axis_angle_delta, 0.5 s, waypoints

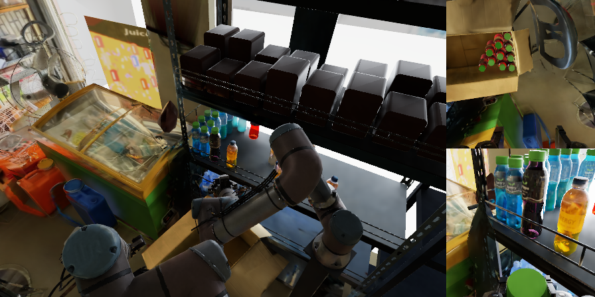R 537 -129 119, 78 -40 -49, -46 -89 0, 41. L 313 387 418, 41 -5 -91, 5 100 -3, 57. Camera -67 361 1055, 56 -48 -67, -65 -76 0

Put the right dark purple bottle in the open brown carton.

right position: -2.7 8.4 -15.2; rotation: 0.00 0.00 1.00 34.2; gripper: 0.1
left position: 0.0 0.0 0.0; gripper: 5.8
